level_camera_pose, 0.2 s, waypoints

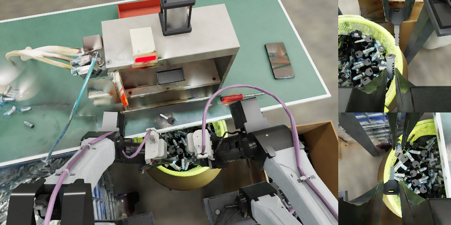R 73 628 108, -80 59 -8, -9 0 100, 23. L 0 667 114, 94 34 -1, 2 -8 -100, 11. Camera 729, 0 93 36, 100 0 0
R518657277420559492491500600023 L500667278594534499502492400011

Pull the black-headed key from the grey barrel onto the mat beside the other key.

R517652280416554494488493599000 L499668279593538499501493400000
